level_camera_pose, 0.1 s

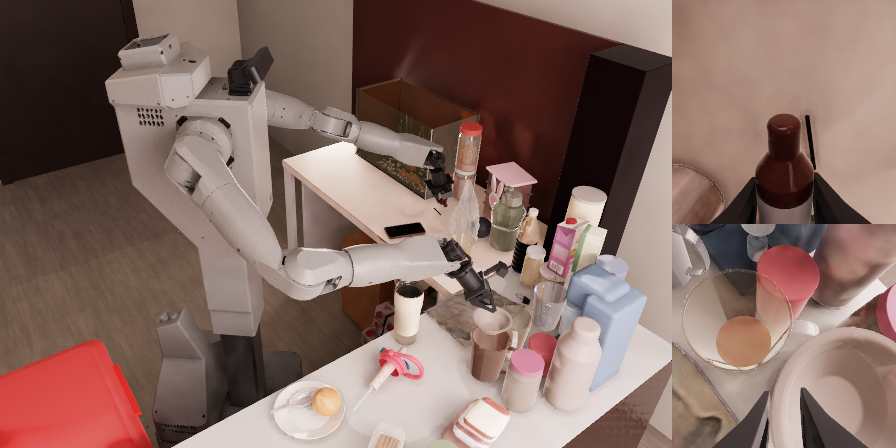R 440 1139 1248, 63 75 -19, -11 -16 -98, 19. L 429 1272 2041, 22 97 10, -95 24 -19, 33. Camera 1341, 0 56 83, 100 0 0
R610785562563575481489484402019 L607818760522597510405524481033

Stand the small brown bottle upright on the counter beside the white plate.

R610785562563575481489484402015 L607816760522597510405524480027
